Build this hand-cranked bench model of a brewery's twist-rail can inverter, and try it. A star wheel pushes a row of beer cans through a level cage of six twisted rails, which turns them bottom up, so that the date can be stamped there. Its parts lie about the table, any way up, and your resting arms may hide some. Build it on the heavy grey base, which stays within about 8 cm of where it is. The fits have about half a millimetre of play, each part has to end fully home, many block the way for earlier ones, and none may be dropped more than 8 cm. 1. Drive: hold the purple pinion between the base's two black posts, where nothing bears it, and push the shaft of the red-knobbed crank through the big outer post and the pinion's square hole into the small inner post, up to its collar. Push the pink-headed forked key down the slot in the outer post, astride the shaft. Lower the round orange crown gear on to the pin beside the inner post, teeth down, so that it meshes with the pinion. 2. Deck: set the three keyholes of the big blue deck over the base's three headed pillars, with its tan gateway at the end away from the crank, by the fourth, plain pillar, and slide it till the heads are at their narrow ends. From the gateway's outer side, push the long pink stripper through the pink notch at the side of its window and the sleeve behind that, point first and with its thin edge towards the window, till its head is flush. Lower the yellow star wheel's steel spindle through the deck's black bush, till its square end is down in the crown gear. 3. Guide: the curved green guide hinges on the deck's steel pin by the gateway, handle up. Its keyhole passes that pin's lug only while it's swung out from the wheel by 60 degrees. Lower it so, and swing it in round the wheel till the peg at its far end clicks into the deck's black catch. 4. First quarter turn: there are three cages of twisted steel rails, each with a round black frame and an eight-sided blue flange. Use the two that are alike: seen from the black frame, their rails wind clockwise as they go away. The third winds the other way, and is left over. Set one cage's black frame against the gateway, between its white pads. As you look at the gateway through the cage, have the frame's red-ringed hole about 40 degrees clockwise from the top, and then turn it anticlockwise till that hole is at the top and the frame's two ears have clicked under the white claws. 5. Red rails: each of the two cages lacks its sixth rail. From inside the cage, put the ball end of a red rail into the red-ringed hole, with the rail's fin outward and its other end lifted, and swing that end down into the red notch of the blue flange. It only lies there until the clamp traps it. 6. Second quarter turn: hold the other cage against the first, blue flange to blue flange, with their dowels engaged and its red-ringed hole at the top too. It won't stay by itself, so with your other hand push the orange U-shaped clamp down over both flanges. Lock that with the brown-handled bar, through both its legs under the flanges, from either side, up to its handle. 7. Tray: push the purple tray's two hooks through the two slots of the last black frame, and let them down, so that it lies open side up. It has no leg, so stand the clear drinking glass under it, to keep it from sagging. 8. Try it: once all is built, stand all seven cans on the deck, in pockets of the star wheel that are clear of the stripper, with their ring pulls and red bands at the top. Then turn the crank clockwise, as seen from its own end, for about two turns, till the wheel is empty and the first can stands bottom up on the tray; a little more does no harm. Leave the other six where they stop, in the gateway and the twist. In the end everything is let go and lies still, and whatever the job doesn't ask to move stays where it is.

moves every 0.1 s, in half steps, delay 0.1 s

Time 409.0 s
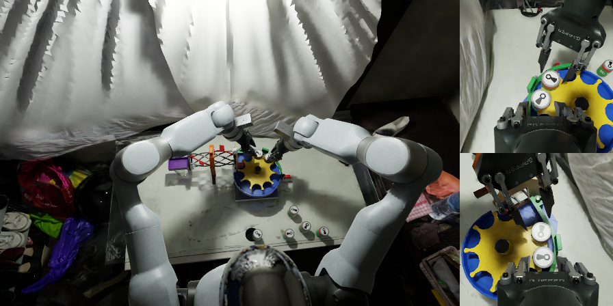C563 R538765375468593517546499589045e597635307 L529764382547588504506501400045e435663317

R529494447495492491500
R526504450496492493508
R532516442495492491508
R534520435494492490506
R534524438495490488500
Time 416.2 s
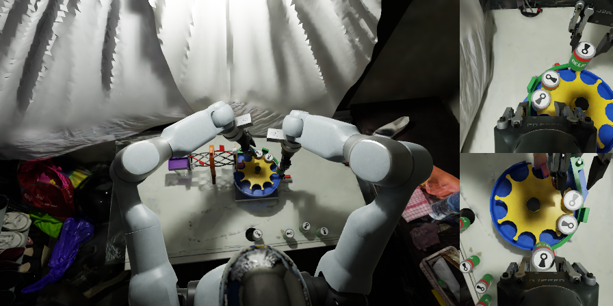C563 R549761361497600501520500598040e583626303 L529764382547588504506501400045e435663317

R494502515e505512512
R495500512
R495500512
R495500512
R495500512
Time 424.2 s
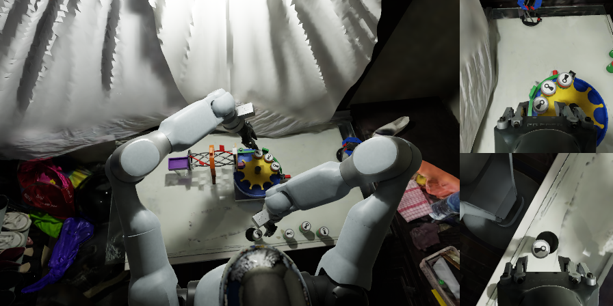C563 R529789299484598489445500583053e592641314 L529749382546589504506501400045e438652314

R498508494
R499504496
hold
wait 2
R500520497
R497534497
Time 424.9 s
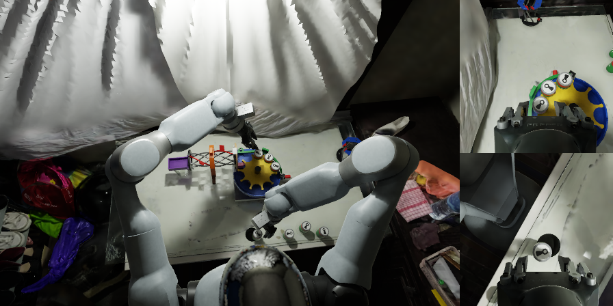C563 R529791298483598489443500582053e592643315 L529749382546589504506501400045e438652314

R499530496
R499524498
R500522500
R500520500e503524513
R500518500e505522512
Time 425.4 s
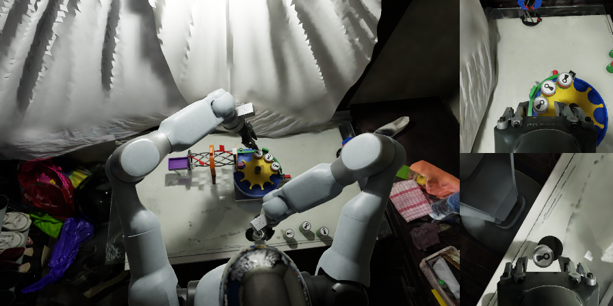C563 R528798297484598489443500582053e589649320 L529749382546589504506501400045e438652314

R497514500
R498512501
R500508503
R498508501
R500512503
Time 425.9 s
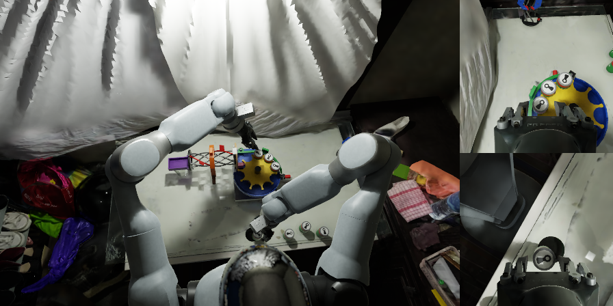C563 R528801296484598488443500582053e589652322 L529749382546589504506501400045e438652314

R501508502
R501504502
R501502502500500500460
R501500502500500500460
R501500502500500500460
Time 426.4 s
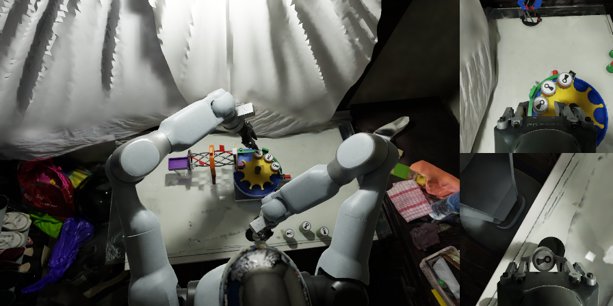C563 R527802296484598488443500582041e589653322 L529749382546589504506501400045e438652314

R501500502500500500461
R501500502500500500461
R501500502500500500461
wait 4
R503472503
R502444506
R505420527
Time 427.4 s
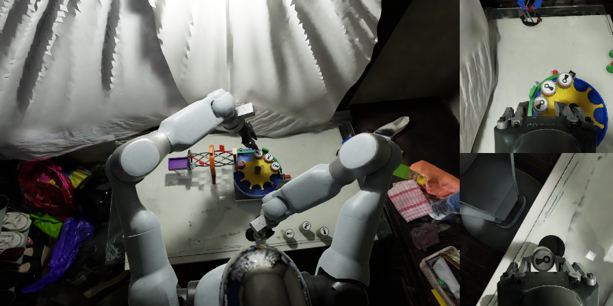C563 R529797297484598488443501582040e592648318 L529749382546589504506501400045e438652314

R513410547
R520408570
R523410577
R527418585e552468441
R529422590504504502490e548482452
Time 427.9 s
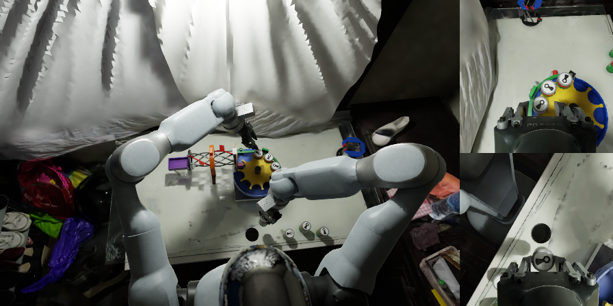C563 R535775311485598487442502582040e601635304 L529749382546589504506501400045e438652314

R523438583504504502490
R521454574
R520462564
R513476544
R514482548e514510501
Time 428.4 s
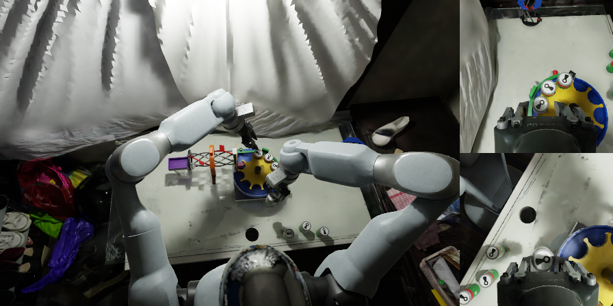C563 R540763327484598489444500583040e607632298 L529749382546589504506501400045e438652314

R522484554500502500490e515516506
R520482567
R512488545
R511496538
R513504534
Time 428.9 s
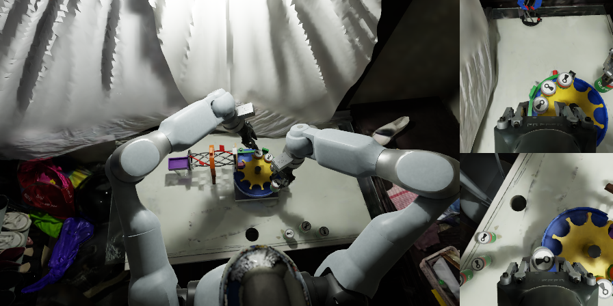C563 R545760338484598489444500583040e608634299 L529749382546589504506501400045e438652314

R511504535
R509504526
R508504522
R506504516
R503502513
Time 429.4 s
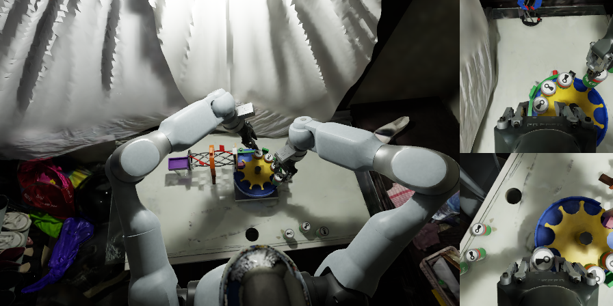C563 R547761345483598489445500583040e608636301 L529749382546589504506501400045e438652314

R502502512
R503502513
R503502510
R503502510
R501502504
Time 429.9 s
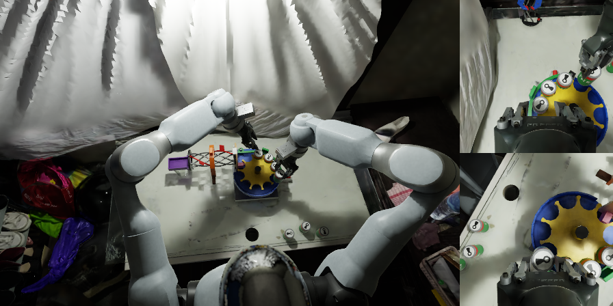C563 R549761349483598489445500583040e607637303 L529749382546589504506501400045e438652314

hold
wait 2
R496502498
R493502495503500500490
R495504497
R497504497
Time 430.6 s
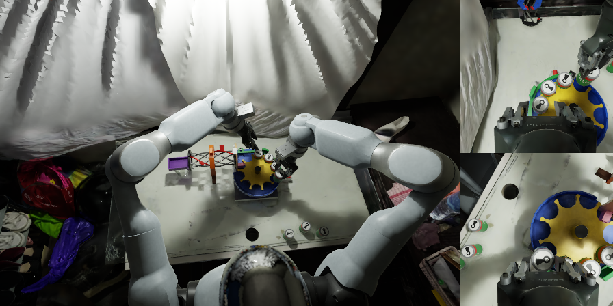C563 R548762348484598490445499583040e607637303 L529749382546589504506501400045e438652314

R498506501
R500510500
R500512500
R499514498
R499514498
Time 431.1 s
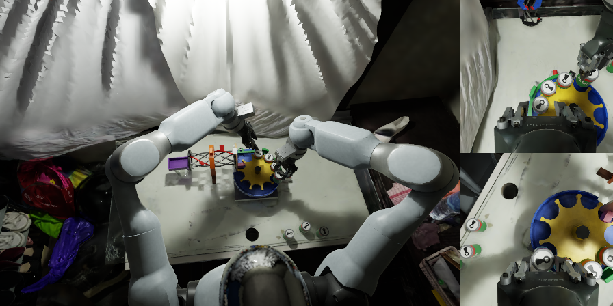C563 R548764348484598490445499583040e607638303 L529749382546589504506501400045e438652314

R499510498
R496506501
R490506503
R487506506
R488504505
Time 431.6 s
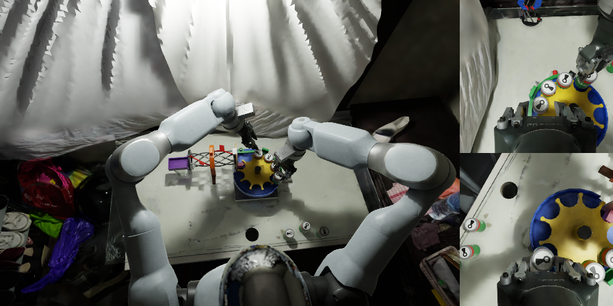C563 R547766349484598490445499583040e606639305 L529749382546589504506501400045e438652314

R490504503
R488504505
R487504506
R488502505
R493506504
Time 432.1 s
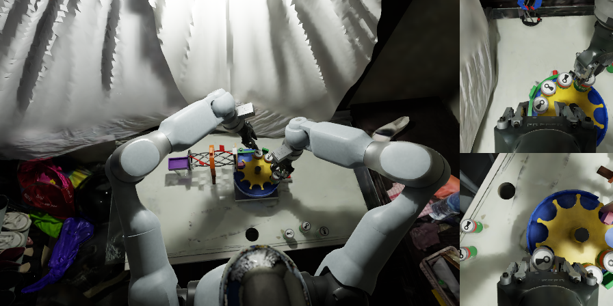C563 R546767349484598490445499583040e605640306 L529749382546589504506501400045e438652314

R494510502
R496510501
R498510501
R498512501
R498510501
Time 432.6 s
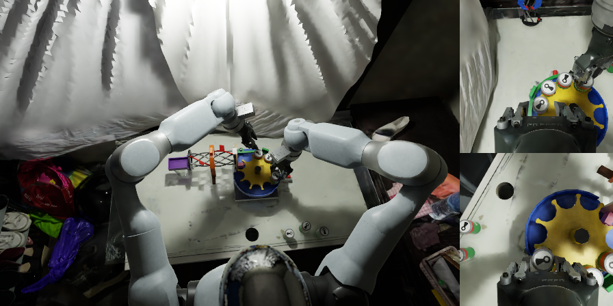C563 R545769349483598490445499583040e604641308 L529749382546589504506501400045e438652314

R498510501
R498512501
R500514500
R500508500
hold
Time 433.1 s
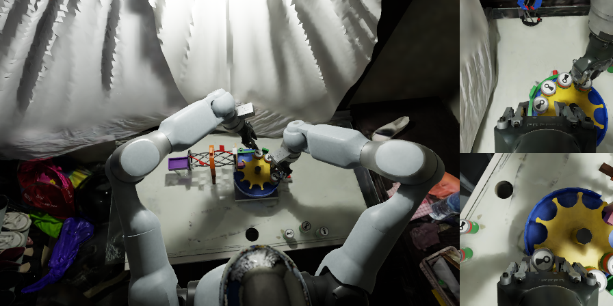C563 R545772349483598490445499583040e604642309 L529749382546589504506501400045e438652314

hold
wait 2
R498502501502500499514
R498500501500500500506
hold
hold
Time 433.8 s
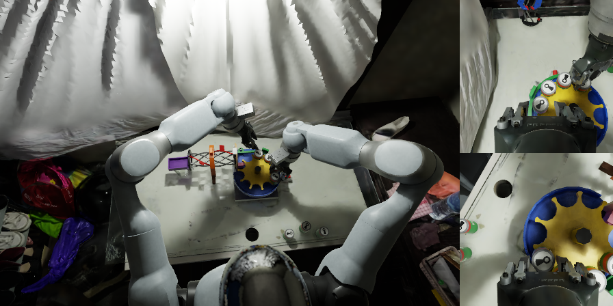C563 R545772350484598491445499583046e604641309 L529749382546589504506501400045e438652314

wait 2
R504472499
R506446500
R512444480498500504500
R518458453496500508500
R521474448494502508500
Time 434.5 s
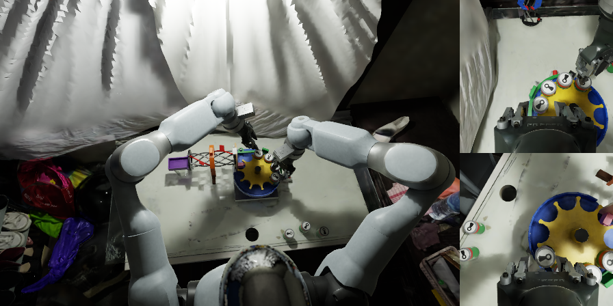C563 R548763345481598489445499583045e609639302 L529749382546589504506501400045e438652314

R523490444494500508508e557508459
R525502437493500511508e565518459
R525508427492502512506
R526518431491502511500
R523526434493500511500
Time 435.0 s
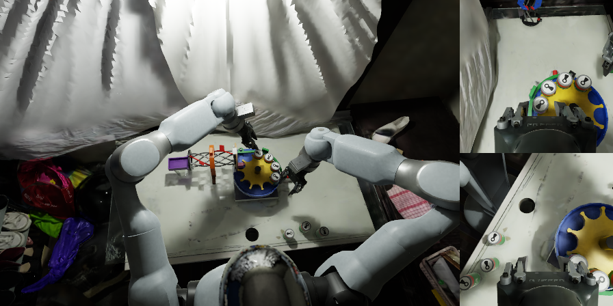C563 R554763330472594482446500584053e623642292 L529749382546589504506501400045e438652314

R522530437493500511500
R512518458495500507500
R512524464495500507500e531528481
R516534457495500507500e540538476
R521546441492502509500
